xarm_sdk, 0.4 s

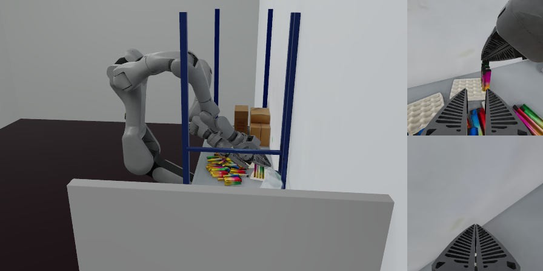R 680 -148 87, 72 20 -67, -34 -74 -59, 0. L 581 -85 60, 82 -28 -51, -34 -94 -3, 39. Camera 527 -1767 824, -9 93 -34, 99 10 0
right.set_servo_cartesian([680.0, -148.3, 86.9, -138.6, -27.4, -46.7])
right.set_gripper_position(0)
left.set_servo_cartesian([580.7, -85.2, 59.9, -176.9, -59.3, -22.3])
left.set_gripper_position(276)

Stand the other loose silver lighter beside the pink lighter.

right.set_servo_cartesian([680.0, -148.3, 87.0, -138.5, -27.5, -46.7])
left.set_servo_cartesian([585.3, -30.3, 82.3, -173.5, -49.2, -31.4])
left.set_gripper_position(243)
